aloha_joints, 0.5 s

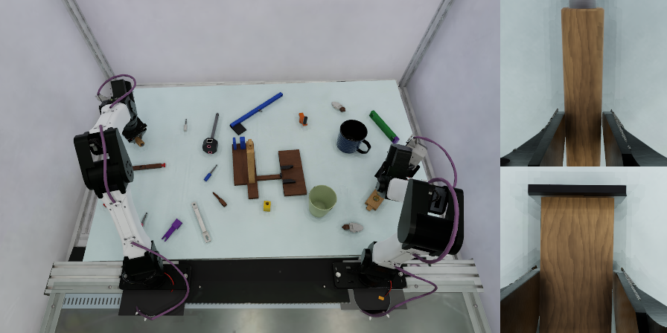R joints -15 87 28 17 20 17, 315 -442 19, 59 -51 -62, -66 -75 0, 40. L joints 12 124 97 -38 -16 -29, 472 438 45, 34 35 -87, 70 -71 -1, 21. Camera -185 7 961, 50 2 -87, 0 -100 -3
[0.217, 2.168, 1.694, -0.655, -0.281, -0.506, 0.25, -0.263, 1.524, 0.492, 0.300, 0.353, 0.291, 0.46]

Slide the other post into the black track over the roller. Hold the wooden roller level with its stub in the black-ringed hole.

[0.027, 2.127, 2.105, -1.025, -0.351, -0.359, 0.00, -0.263, 1.521, 0.492, 0.294, 0.353, 0.291, 0.00]
